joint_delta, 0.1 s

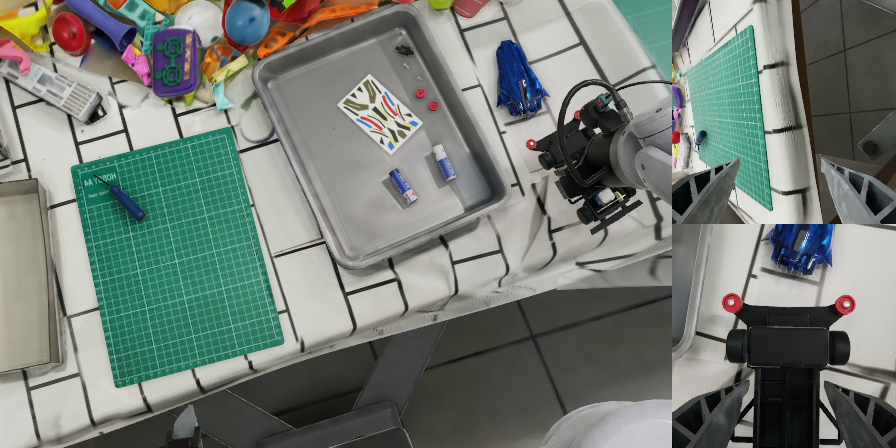R joints 1 1 -39 -105 81 39 -2, 312 -405 64, 24 6 -97, 26 -97 1, 52. L joints 165 -82 -83 -128 95 2 -5, 145 149 43, 73 -13 -67, -66 12 -74, 58. Camera 95 -18 1105, 22 -7 -97, -29 -96 0

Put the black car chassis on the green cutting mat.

R514515514463517525475459 L500500500500500500500501
